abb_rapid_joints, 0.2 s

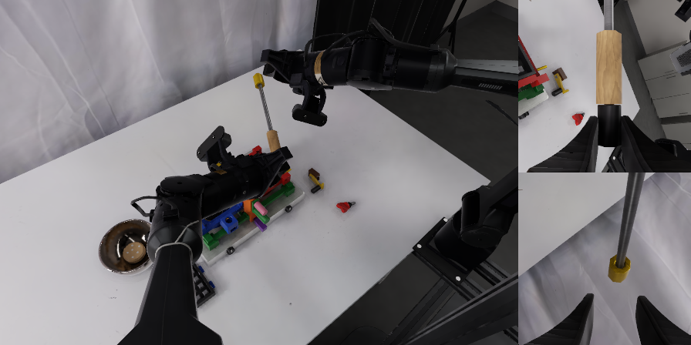R joints 24 88 -75 -42 35 -87, 422 -136 294, 85 6 -53, 29 79 55, 34. L joints -30 90 -58 -79 49 42, 276 -21 228, 13 -88 -46, -39 -47 79, 18. Camera 0 227 697, 49 -37 -79, -60 -80 0
T_ROB_R: MoveAbsJ [24.2,87.7,-74.8,-41.7,35.0,-87.5], vmax, fine, tool0;
T_ROB_R: g_MoveTo 34.2;
T_ROB_L: MoveAbsJ [-29.5,89.6,-57.6,-78.8,48.7,42.4], vmax, fine, tool0;
T_ROB_L: g_MoveTo 17.7;

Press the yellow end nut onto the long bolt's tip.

T_ROB_R: MoveAbsJ [24.3,88.2,-75.1,-41.6,34.6,-87.8], vmax, fine, tool0;
T_ROB_R: g_MoveTo 34.5;
T_ROB_L: g_MoveTo 2.3;
